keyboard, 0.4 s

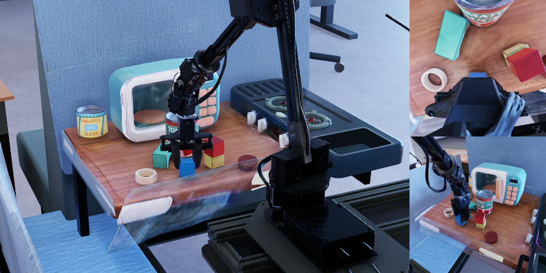R -36 603 1251, -2 100 1, 99 2 15, 30. Camera 638, 0 40 91, 100 0 0

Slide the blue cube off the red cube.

> f9 w1 i1 e4 x11
